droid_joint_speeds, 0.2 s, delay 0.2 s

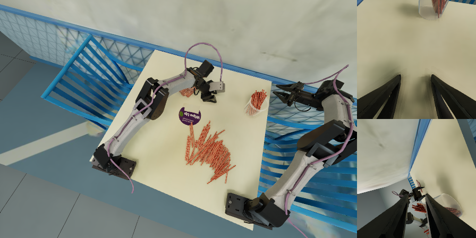R joints -20 157 141 -58 -68 33, 573 -356 109, 42 83 -36, -40 -19 -90, 32. L joints -28 160 135 -36 36 43, 500 -69 15, 8 -71 -70, -99 -14 3, 56. Camera 40 12 699, 36 11 -93, 29 -96 0

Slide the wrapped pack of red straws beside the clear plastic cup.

[0.00, 0.00, 0.00, 0.00, 0.00, 0.00, 0.65, 0.17, -0.49, -0.86, 0.45, -0.11, -0.22, 0.32]
